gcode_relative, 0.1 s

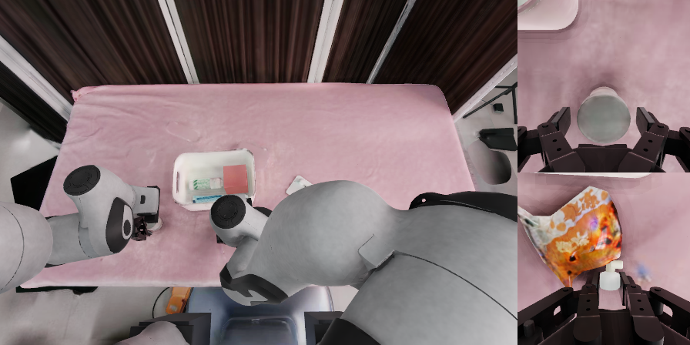R 286 31 24, 0 0 -100, 12 -99 0, 20. L 345 310 56, 0 0 -100, -100 -7 0, 72. Camera 146 -40 862, 40 2 -92, -1 -100 -3

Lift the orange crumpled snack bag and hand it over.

T1 G91 G1 X-2.7 Y-0.5 Z9.9 A-0.1 B-0.1 C0.0 S0.0
